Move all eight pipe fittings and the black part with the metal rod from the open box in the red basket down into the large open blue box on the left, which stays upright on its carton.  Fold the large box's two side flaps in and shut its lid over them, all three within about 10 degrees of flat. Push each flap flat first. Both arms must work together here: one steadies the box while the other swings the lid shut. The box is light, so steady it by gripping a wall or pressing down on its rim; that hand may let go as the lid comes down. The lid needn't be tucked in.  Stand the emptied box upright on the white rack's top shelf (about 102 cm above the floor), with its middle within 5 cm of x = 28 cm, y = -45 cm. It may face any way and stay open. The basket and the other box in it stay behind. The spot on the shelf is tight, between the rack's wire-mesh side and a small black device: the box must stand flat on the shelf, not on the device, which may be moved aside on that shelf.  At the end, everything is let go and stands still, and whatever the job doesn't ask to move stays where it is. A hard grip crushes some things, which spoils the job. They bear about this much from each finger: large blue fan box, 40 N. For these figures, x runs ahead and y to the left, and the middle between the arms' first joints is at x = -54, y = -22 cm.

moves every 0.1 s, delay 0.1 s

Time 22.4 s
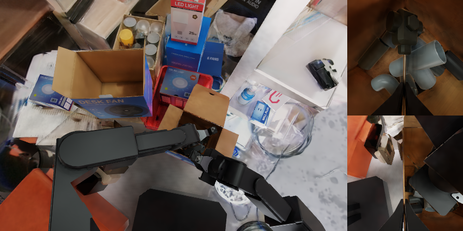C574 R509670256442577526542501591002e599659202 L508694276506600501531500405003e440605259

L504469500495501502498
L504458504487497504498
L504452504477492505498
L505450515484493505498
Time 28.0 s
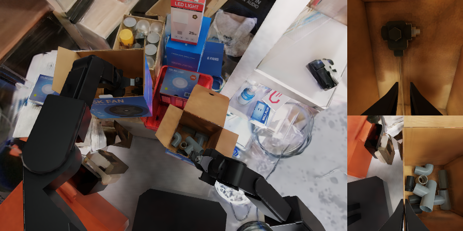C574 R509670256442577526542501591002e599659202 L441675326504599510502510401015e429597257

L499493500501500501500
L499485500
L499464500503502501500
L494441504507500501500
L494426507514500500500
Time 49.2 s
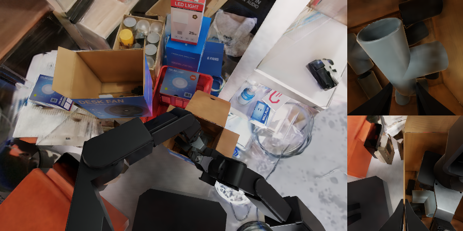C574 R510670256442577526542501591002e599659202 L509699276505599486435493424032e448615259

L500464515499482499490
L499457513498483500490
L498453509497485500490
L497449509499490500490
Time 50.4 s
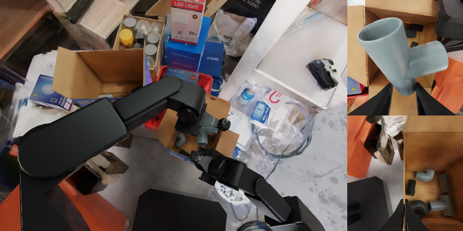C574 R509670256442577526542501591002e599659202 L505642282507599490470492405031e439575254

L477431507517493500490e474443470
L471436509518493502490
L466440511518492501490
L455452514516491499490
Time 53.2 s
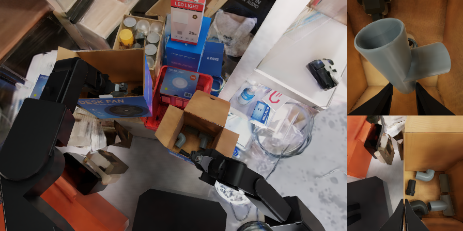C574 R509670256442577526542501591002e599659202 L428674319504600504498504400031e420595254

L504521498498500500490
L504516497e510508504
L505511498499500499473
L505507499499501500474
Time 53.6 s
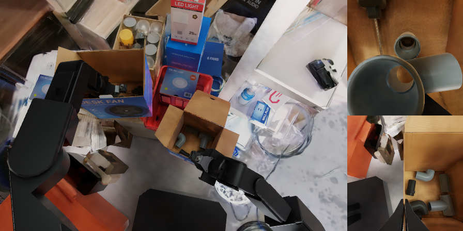C574 R509670256442577526542501591002e599659202 L427679319504600503500503400018e423597255

L508503501500501499491
L507503502
L505502502
L500500500500500500500
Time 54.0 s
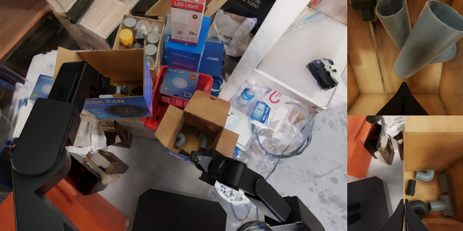C574 R509670256442577526542501591002e599659202 L428680319504600502498502400000e424597256

L500500500
hold
hold
L501499501500500500514
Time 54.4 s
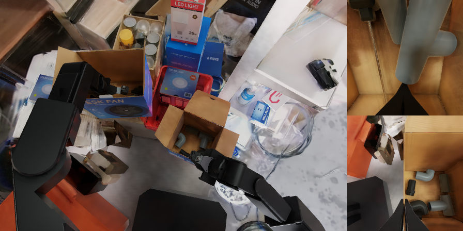C574 R509670256442577526542501591002e599659202 L428680318504600502498502400000e424598256

L501499501500500500514
L501499502501500500512
hold
hold
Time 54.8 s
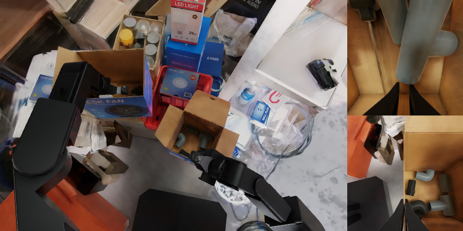C574 R509670256442577526542501591002e599659202 L428680319503600502498502400013e424598256

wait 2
L501491502
L502483503502500500500
L504461510506499500500e485477493
L507439515509500500500
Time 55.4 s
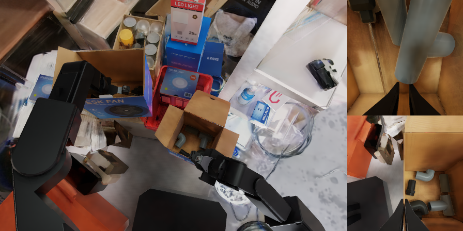C574 R509670256442577526542501591002e599659202 L429678319502600502499502400013e423596255

L503428519515500501500
L506430518519501501500
L504433509517502502500
L507431506516502501500
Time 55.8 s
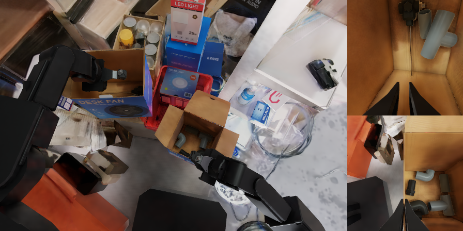C574 R509670256442577526542501591002e599659202 L430652326499597523500523403013e414583249

L507427502514502500500
L505427496511502499500
L501428494511501500500
L501428491511501500500e482479478
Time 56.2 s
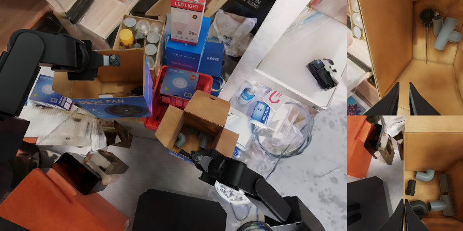C574 R509670256442577526542501591002e599659202 L433625326498592539499539408013e406571241

L515440476509501500500e478483476
L528453463506501498500
L536470451504503502500
L541481448503503503500
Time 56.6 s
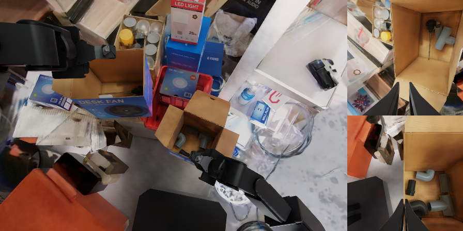C574 R509670256442577526542501591002e599659202 L440603317499587548502548413013e399564233

L549496450498507503500
L555504456495509503500
L557516469492510504500
L564522476490514505500e542480518
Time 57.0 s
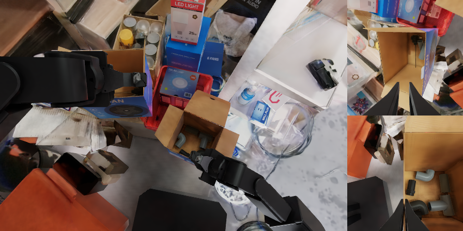C574 R509670256442577526542501591002e599659202 L462602298503590543495543410013e402559231

L561529483489512505500e549483522
L554533486489510506500
L547541489488511502518
L540556492487511502518
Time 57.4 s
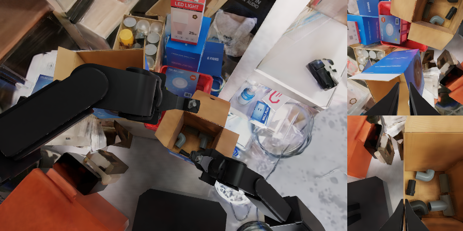C574 R509670256442577526542501591002e599659202 L487614290506596528476528407021e418557240

L528564495487510502534
L523564497488511501525
L519565498488511500537
L519565498488510500526
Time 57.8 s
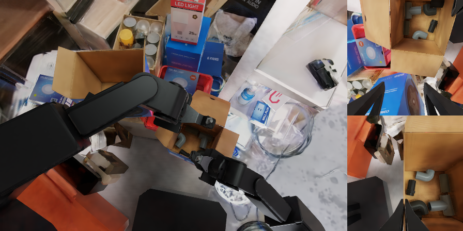C574 R509670256442577526542501591002e599659202 L496640288508599509458511410064e430569250

L515562496492504504518
L511562496497499510506
L504553492498498512500
L500547492498497513500e523527508
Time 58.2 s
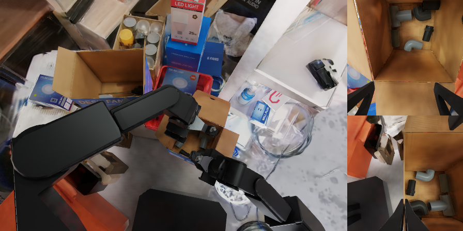C574 R509670256442577526542501591002e599659202 L502660286502600501455502411081e439582256

L497531495499497510500e514521505
L500521497499498505500
L500508500
L500504501
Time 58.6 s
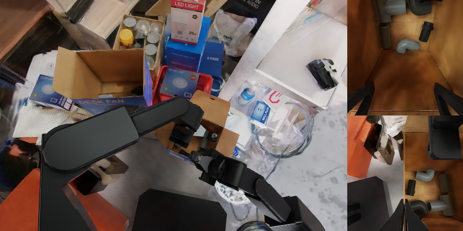C574 R509670256442577526542501591002e599659202 L502671283491600500458496409081e444589259

L498504501
L498503501
L498503501
L498504501
L498503500
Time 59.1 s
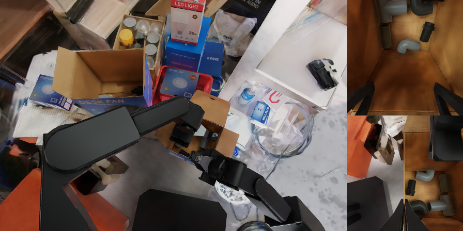C574 R509670256442577526542501591002e599659202 L502672284491600500458496409081e445589259

L499502499
hold
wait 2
L500506498499500502500
L499511497499500503500
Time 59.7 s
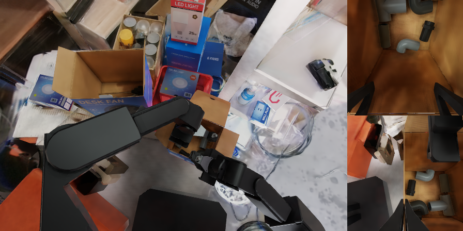C574 R509670256442577526542501591002e599659202 L501672284489599500458495409081e446590259

L499522494498500505500
L498529493498500507500
L497534494498501508500
L497534495498501508500
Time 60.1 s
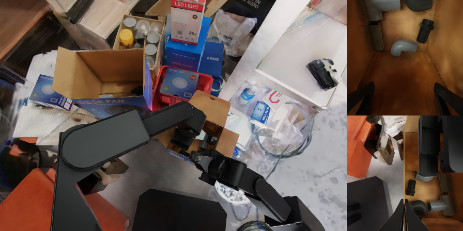C574 R509670256442577526542501591002e599659202 L501683281480598497458489410081e451595259

L495533498498500507500
L495533499498500506500
L496533500498500504500e509530499
L498533500e507532498
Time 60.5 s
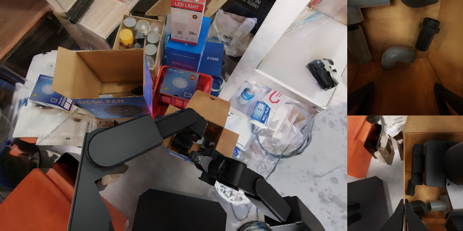C574 R509670256442577526542501591002e599659202 L498696280470595496457483411081e457605260

L501529501504498500500
L502522505510499500500
L504517501507501499500
L502517496502501498500
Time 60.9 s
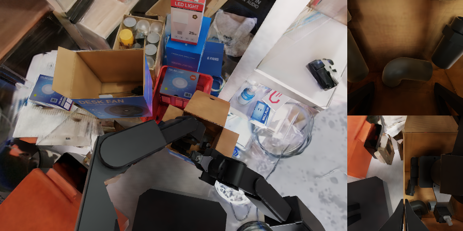C574 R509670256442577526542501591002e599659202 L498706282468595504459490409081e459612259

L501513497e495515498
L502507498e495513499
L503502500
L500500502
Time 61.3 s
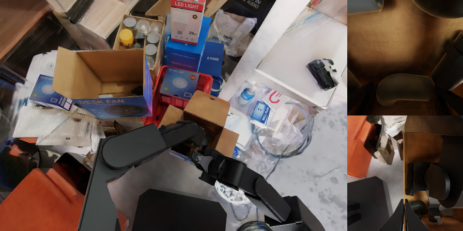C574 R509670256442577526542501591002e599659202 L499711280469595506457491410082e458617258

L500500502501499499460
L500499501501499499460
L500499500500499499460
L501499500499499499460
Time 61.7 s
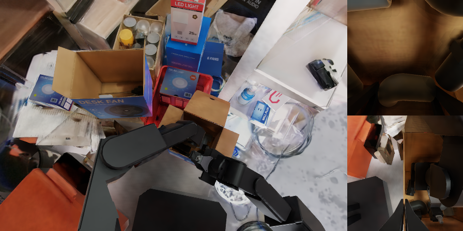C574 R509670256442577526542501591002e599659202 L499711281470595507458493410068e458617258

L501499499499500499460
hold
hold
hold
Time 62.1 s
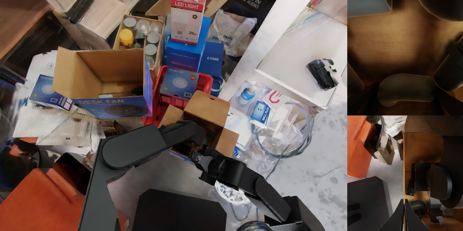C574 R509670256442577526542501591002e599659202 L499711281470595506457492410068e458617258

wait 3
L499495500498499500490
L499490499496499500490
L500478502494500500490
Re508489505 L500467504492499499490
Re509486506 L501457513
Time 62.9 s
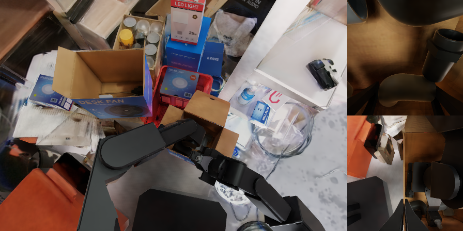C574 R509670256442577526543502590002e599659202 L499707276470595495457482412068e457616259

R502500500 L502455515503497498490
R503500502 L504456509504499495490
R502500501 L505459505504501493490e486463501
R502501501 L505458505504501492490e486462500
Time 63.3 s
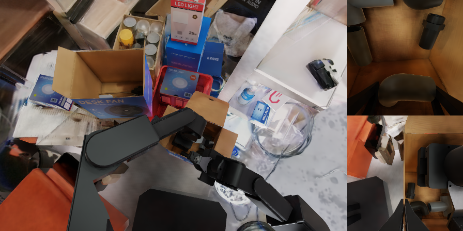C574 R509670256442577526541501591002e600656203 L500692280475597494460484410068e453605260

Re508487504 L502457508505501494490
Re508486506 L500461506502500492490
L500461507502499491490
L502457510503501490490
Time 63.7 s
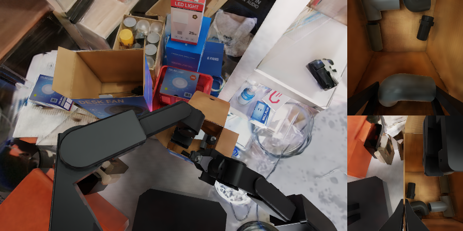C574 R509670256442577526542501591002e602654204 L500678282486599497460491409068e446594259

L502456510503503489490
R498501499 L501458509503503490490
L499458509503503490490
Re504492503 L497455509504501492490
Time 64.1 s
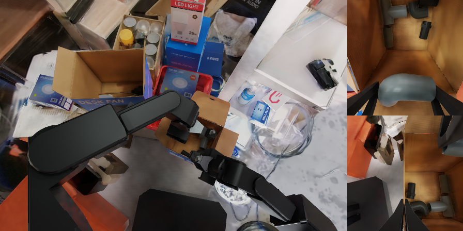C574 R509670256442577526542501591002e602653204 L501663284500600498456499410068e438587257

Re505491503 L494451510506498494490
L487441509511492497490
L482432509515487499490
R500498495505500500499 L473431508517487500490
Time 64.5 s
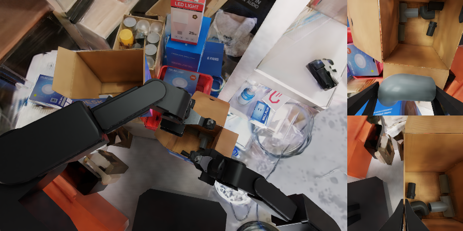C574 R509670256442577526542501591002e603652205 L497644289507599509466510407068e429577253

R499497490510500500499 L468437508517486501490
R496500484512499498499 L457449510515487500490
R493505481510499497499 L450456512515488499490e461475467
R495502490500499501499 L441466518516487498490e458483467
